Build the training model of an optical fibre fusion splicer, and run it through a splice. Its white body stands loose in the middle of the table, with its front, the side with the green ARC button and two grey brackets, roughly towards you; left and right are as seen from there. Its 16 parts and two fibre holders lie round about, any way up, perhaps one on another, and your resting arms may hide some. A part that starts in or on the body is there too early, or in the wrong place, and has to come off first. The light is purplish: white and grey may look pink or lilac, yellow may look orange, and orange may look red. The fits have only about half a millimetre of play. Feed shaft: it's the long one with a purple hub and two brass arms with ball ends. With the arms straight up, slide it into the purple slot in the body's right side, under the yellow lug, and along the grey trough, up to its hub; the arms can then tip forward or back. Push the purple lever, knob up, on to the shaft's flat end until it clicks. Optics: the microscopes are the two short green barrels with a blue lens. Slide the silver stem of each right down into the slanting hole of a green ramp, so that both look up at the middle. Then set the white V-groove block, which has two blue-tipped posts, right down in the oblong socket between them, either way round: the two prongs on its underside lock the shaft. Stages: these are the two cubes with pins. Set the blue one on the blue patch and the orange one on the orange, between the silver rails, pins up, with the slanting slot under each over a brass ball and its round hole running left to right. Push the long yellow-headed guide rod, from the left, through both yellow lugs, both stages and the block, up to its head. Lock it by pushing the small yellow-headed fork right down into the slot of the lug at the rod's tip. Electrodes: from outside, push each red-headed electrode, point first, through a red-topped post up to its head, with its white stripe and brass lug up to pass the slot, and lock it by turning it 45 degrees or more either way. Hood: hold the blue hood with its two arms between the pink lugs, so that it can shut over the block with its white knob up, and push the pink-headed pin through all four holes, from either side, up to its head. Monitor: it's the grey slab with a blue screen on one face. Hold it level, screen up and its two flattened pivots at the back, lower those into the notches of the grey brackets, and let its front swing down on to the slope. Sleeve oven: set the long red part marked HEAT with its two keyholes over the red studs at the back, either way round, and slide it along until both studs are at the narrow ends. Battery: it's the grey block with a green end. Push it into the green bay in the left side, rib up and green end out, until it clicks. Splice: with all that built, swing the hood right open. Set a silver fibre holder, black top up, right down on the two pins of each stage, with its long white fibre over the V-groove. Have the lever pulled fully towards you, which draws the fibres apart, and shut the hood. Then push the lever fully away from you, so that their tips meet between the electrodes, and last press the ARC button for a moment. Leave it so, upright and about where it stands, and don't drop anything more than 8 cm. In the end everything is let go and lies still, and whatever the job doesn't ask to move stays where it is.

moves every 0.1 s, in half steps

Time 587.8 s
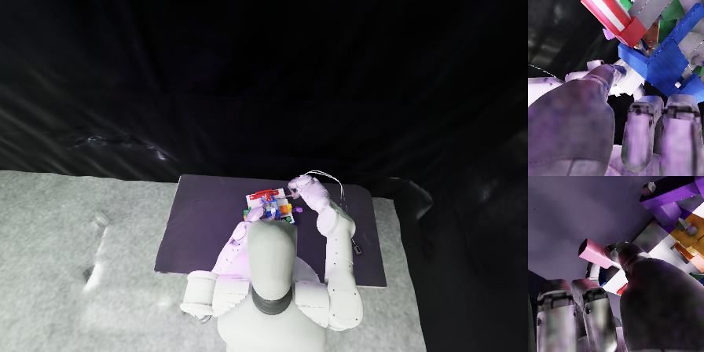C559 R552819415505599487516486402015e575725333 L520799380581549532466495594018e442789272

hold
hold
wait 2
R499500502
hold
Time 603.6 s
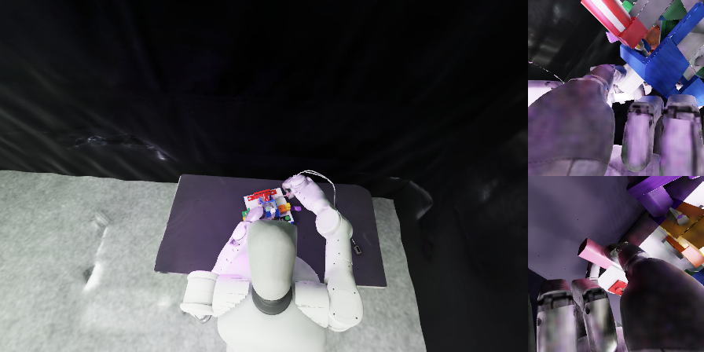C559 R544819415507599488520487403015e574729333 L519799380581549532466495594017e442789272

R491500497
R490500499
R488500498
R489500496
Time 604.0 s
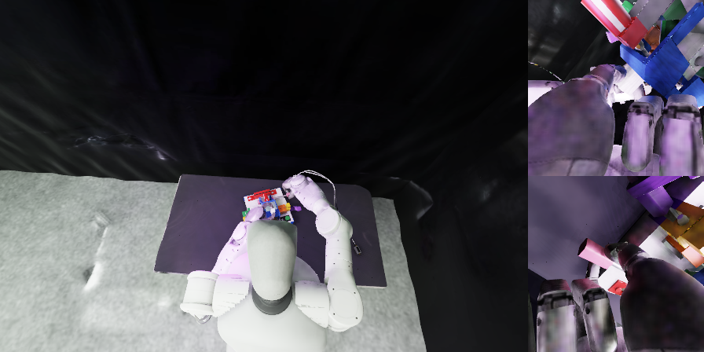C559 R544819415507599488520487403015e574729333 L519799380581549532466495594017e442789272

R491500497
R490498499
R488500498
R489500496
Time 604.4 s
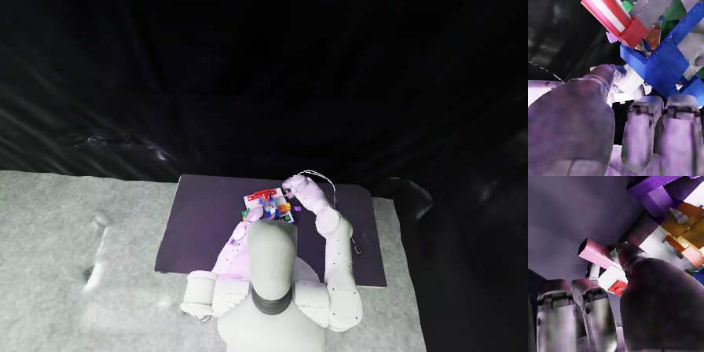C559 R544819415507599488520487403015e574729333 L519799380581549532466495594017e442789272

R491500497 L500498500
R490500499 L500496500
R488500498 L500496500
R491498497
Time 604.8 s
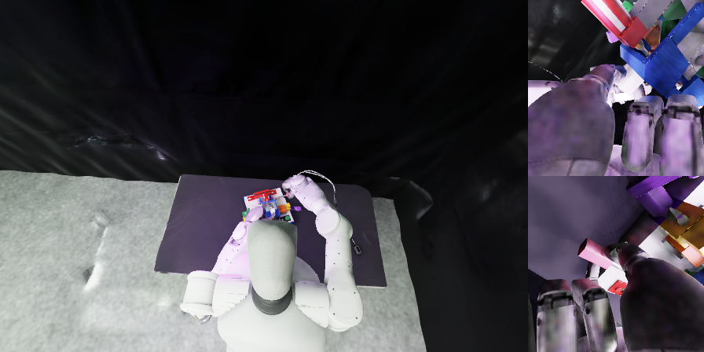C559 R544819415507599488520487403015e574729333 L519799380581549532466495594017e442789272

R491498497
R490500499
R490500499
R491500497
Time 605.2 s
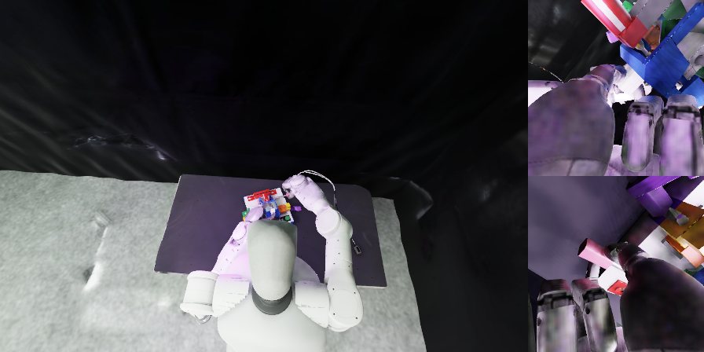C559 R544819415507599488520486403015e574729333 L519799380581549532466495594017e442789272

R491500497
R490500499
R490500499
R491500497
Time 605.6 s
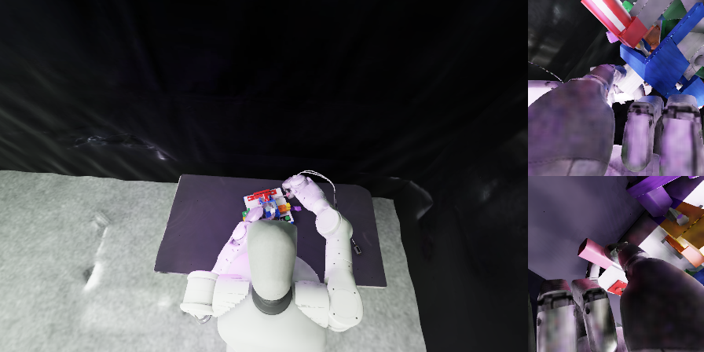C559 R544819415507599488520487403015e574729333 L519799380581549532466495594017e442789272

R491498497
R490498499
R490500499
R490500499
